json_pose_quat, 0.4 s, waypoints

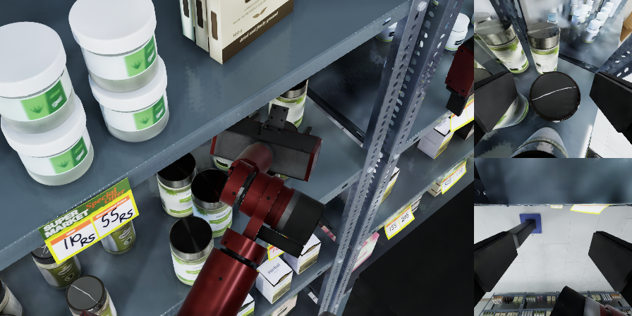R 290 -435 113, 0 -2 -100, 1 -100 2, 78. L 435 -118 119, 44 -69 -58, -84 -53 0, 78. Camera 5 318 888, 46 -36 -81, -62 -78 0
{"right": {"position": [0.290, -0.435, 0.113], "rotation": [0.009, 1.000, 0.003, -0.002], "gripper": 0.078}, "left": {"position": [0.435, -0.118, 0.119], "rotation": [0.221, 0.779, -0.428, 0.401], "gripper": 0.078}}

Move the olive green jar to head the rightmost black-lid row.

{"right": {"gripper": 0.077}, "left": {"position": [0.437, -0.124, 0.101], "rotation": [0.222, 0.780, -0.428, 0.400]}}
